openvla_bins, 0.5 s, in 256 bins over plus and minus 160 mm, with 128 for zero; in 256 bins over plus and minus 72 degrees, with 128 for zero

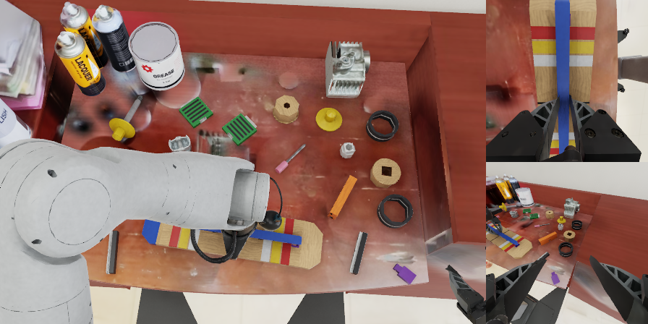R 394 170 767, -28 -47 84, 94 -33 12, 82. L -8 147 938, 0 38 93, -15 92 -37, 18. Camera 972, 0 -38 -93

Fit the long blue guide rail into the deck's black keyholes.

128 128 128 128 128 128 255 128 127 126 128 128 128 0
